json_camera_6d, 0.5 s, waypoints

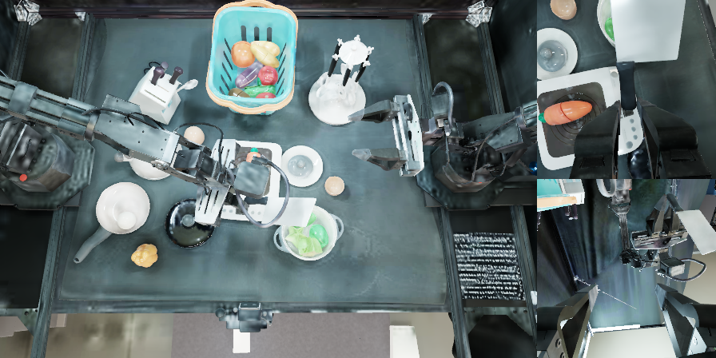R 161 -82 713, -99 -2 -14, 3 92 -39, 64. L -45 38 750, 50 38 78, -22 92 -31, 16. Camera 865, 1 -30 -95
{"right": {"position": [0.161, -0.082, 0.713], "rotation": [-0.138, 0.392, 0.910, 0.035, 0.920, -0.391], "gripper": 0.064}, "left": {"position": [-0.045, 0.038, 0.750], "rotation": [0.840, 0.020, -0.542, -0.223, 0.924, -0.310], "gripper": 0.016}}

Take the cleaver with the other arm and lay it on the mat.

{"right": {"position": [0.161, -0.081, 0.714], "rotation": [-0.135, 0.392, 0.910, 0.039, 0.920, -0.390], "gripper": 0.065}, "left": {"position": [-0.100, 0.119, 0.776], "rotation": [0.938, 0.318, -0.140, -0.346, 0.891, -0.295], "gripper": 0.000}}
